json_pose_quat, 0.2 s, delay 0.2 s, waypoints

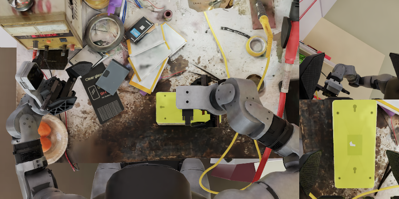R 230 -98 106, 1 41 -91, 100 0 1, 81. L 252 138 273, 16 -71 69, -86 23 45, 81. Camera 101 3 977, 16 0 -99, 1 -100 0
{"right": {"position": [0.230, -0.098, 0.106], "rotation": [0.145, -0.692, -0.691, -0.149], "gripper": 0.081}, "left": {"position": [0.252, 0.138, 0.273], "rotation": [0.774, 0.374, -0.132, 0.494], "gripper": 0.081}}

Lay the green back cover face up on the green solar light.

{"right": {"position": [0.207, -0.135, 0.160], "rotation": [0.154, -0.694, -0.688, -0.146], "gripper": 0.082}, "left": {"rotation": [0.774, 0.373, -0.134, 0.494], "gripper": 0.082}}
